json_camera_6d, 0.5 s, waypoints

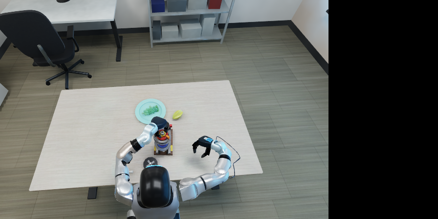R 209 270 1102, -47 88 10, -81 -47 35, 38, tips -56 58 113, -53 104 120, -62 49 36. L -9 146 1087, 13 70 71, 70 -57 44, 35, tips 3 60 124, 3 104 131, 42 42 54. Camera 1215, -1 -56 -83
{"right": {"position": [0.209, 0.270, 1.102], "rotation": [-0.353, -0.079, -0.932, -0.810, -0.472, 0.347], "gripper": 0.038, "thumb": [-0.056, 0.058, 0.113], "index": [-0.053, 0.104, 0.120], "middle": [-0.062, 0.049, 0.036]}, "left": {"position": [-0.009, 0.146, 1.087], "rotation": [-0.708, -0.435, 0.557, 0.695, -0.570, 0.438], "gripper": 0.035, "thumb": [0.003, 0.060, 0.124], "index": [0.003, 0.104, 0.131], "middle": [0.042, 0.042, 0.054]}}

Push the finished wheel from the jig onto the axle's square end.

{"right": {"position": [0.209, 0.270, 1.102], "rotation": [-0.352, -0.078, -0.933, -0.811, -0.472, 0.346], "gripper": 0.043, "thumb": [-0.056, 0.059, 0.113], "index": [-0.052, 0.103, 0.120], "middle": [-0.062, 0.049, 0.036]}, "left": {"position": [-0.007, 0.161, 1.106], "rotation": [-0.702, -0.442, 0.558, 0.701, -0.564, 0.436], "gripper": 0.021, "thumb": [0.003, 0.060, 0.124], "index": [0.003, 0.104, 0.131], "middle": [0.042, 0.042, 0.054]}}
